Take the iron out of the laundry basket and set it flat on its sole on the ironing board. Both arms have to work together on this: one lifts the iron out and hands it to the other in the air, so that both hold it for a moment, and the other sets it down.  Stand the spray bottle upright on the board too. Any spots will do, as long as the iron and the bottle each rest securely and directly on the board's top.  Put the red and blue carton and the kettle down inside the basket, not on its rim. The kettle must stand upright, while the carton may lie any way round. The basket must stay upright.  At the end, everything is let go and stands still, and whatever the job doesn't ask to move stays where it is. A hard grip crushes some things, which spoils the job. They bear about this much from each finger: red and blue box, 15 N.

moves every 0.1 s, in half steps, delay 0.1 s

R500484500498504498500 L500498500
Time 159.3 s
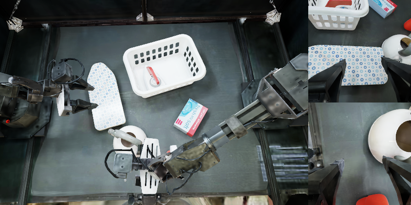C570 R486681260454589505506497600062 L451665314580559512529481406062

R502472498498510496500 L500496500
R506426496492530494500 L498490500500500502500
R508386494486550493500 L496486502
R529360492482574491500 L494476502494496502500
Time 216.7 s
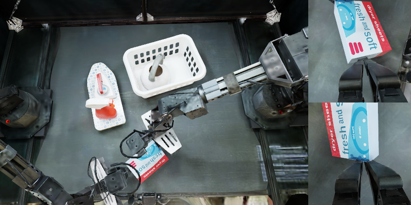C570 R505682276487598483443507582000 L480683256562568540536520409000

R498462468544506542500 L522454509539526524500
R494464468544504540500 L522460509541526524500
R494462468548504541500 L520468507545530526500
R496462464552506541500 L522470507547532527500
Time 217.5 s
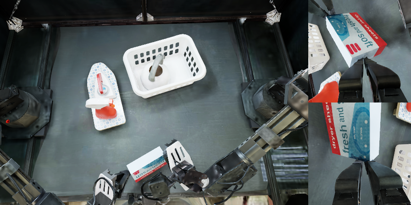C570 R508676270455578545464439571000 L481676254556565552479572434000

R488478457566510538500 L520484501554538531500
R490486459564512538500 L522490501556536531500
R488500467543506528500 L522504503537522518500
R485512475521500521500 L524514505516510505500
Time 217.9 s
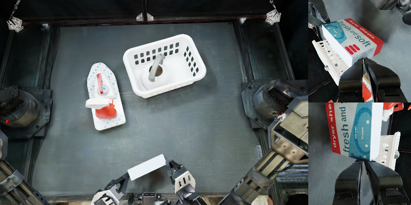C570 R510677264450543575481410539000 L481678252556557560446580474000

R483516483507498514500 L524518503
R485514481499496514500 L524516501
R483506479497496512500 L524508501498498494500
R485502477495496512500 L524502501496498492500
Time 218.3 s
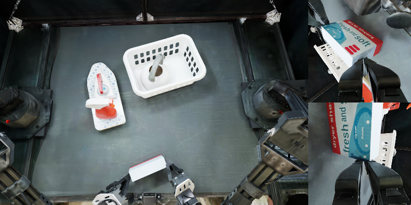C570 R510682263450538577483408535000 L481683252556556561444580478000

R491500483495496510500 L518498501496498492500
R495496490497496510500 L512494503496496494500
R500496492498496508500 L504492502496496496500
R508496496498494508500 L496494496496496496500
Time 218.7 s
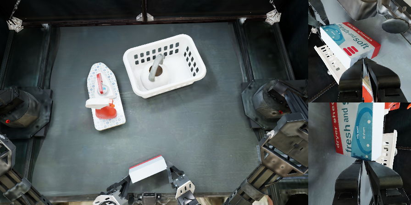C570 R511683262449538577485408536000 L481684251557556561445580478000

R514496499498496508500 L488494493496496496500
R516490497498496508500 L483496489
R511482491498496508500 L486496491
R505478486496496508500 L492494494
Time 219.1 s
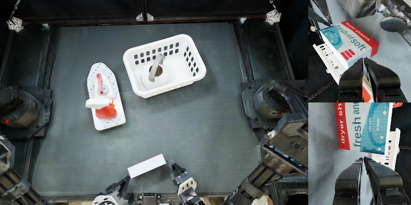C570 R513686264449538577484408535000 L480684251556556561446581477000

R501476486495496510500 L498494496
R499478486495496510500 L498492498
R497478486495496510500 L500492500
R499476486495496510500 L500492498
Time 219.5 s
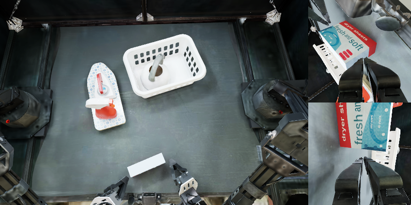C570 R513686264449538577484408535000 L479684250556556561446581477000

R497478486495496510500 L500494498
R497478486495496510500 L500492498
R497478486496496508500 L500492498
R497478486496496508500 L500492498
R497476486496496508500 L500494498
R497476486496496508500 L500492498
R499476486495496510500 L500492498
R497478488496496508500 L502492498
R497478486496496508500 L500492498
R501462488496496508500 L498476496
R505446490498496508500 L492460496
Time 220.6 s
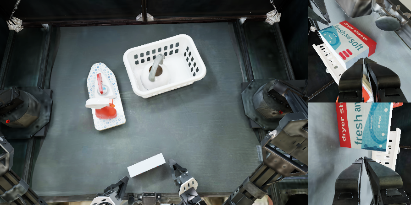C570 R513685264449538577484408535000 L479684250556555561446581477000

R507416490480498499540 L476446497494502506540
R505396490463500488540 L462434492487504511540
R481396489437502475540 L414444499476510529540
R458408494422508466524 L372458505468514544532
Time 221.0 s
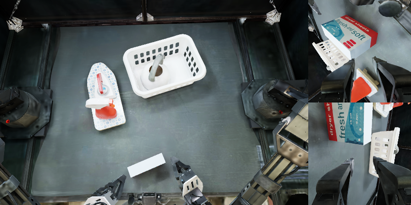C570 R515673263455557568473418550044 L471677251551563558438574474044

R434428492418512463511 L354472504463516546518
R425442488420514466500 L355484506466514542507
R425462482424514466500 L390494506476510531500
R423472476428512466500 L426496504483506517500
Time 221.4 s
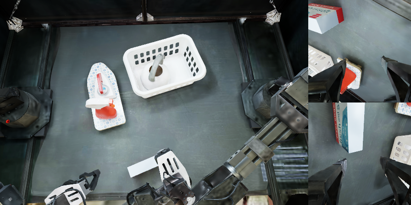C570 R504665263480592535461460583054 L447674252536584541419550469062

R433496478438510469500 L462496500490504507500
R443510481446510471500 L482496497494502504500
R465514484465506484500 L496494496
R481514489482504493500 L498496494
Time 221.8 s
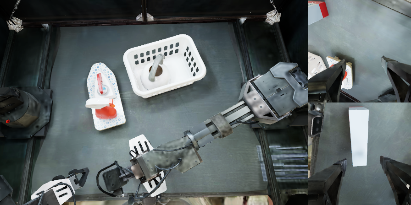C570 R496668262499600506461494592054 L443674253534586538417546468062

R491502487492502502500 L498494496
R493494486 L498496496
R493490488 L500494496
R493488490 L498494496
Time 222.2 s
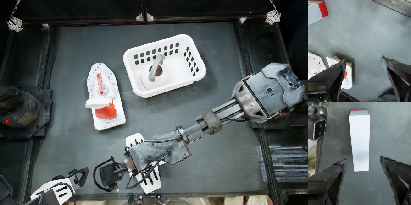C570 R495670261503600501463500593054 L443674253533586538417546468062

R492488492 L500496496
R494490492 L500494496
R492488492 L498496496
R492488492 L500496496
R494488492 L500494496
R494490492 L500494496
R492488492 L498494494
R494488492 L498494494
R494488492 L500494494
R492500492 L500494494
R491510489 L500494496
R493532490 L500494496
R495548490 L500494494
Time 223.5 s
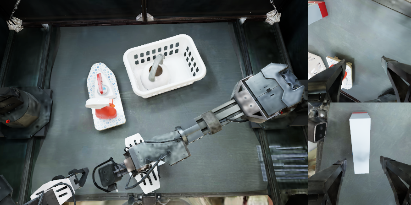C570 R494672261502600500463500593054 L442674253533586538417546468062

R496548492 L500496496
R498542494 L500494494
R498528492 L500494496
R498518494 L500494496
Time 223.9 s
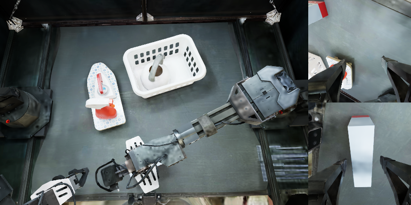C570 R493681260502600500463500593054 L442674253533586538417546468062

R500508492502498502495 L498494494
R498500494500498504495 L498494496
R500498492500498502493 L500494496
R498494494500498504493 L500494496
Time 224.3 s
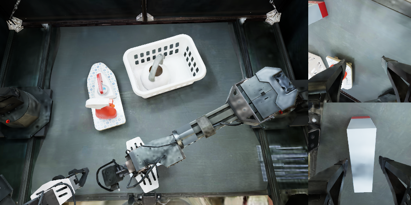C570 R494683260502600500462501593048 L442674253533586538417546468062

R498494492502498502493 L500494496
R498494494502500504493 L500494496
R498492492500498504493 L500496496
R497490490500498504493
